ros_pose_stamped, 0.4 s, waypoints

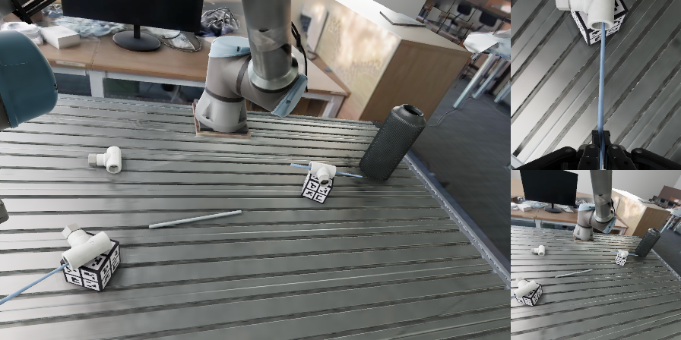R 576 -403 87, 0 1 -100, 80 60 0, 5. Camera 774 -192 519, -70 32 -64, 22 95 23
pose: {position: {x: 0.5764, y: -0.4031, z: 0.0871}, orientation: {x: -0.445, y: -0.895, z: -0.002, w: 0.002}}
gripper: {position: 0.0050}

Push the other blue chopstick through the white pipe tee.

pose: {position: {x: 0.5647, y: -0.3878, z: 0.0872}, orientation: {x: -0.445, y: -0.895, z: -0.002, w: 0.002}}
gripper: {position: 0.0004}
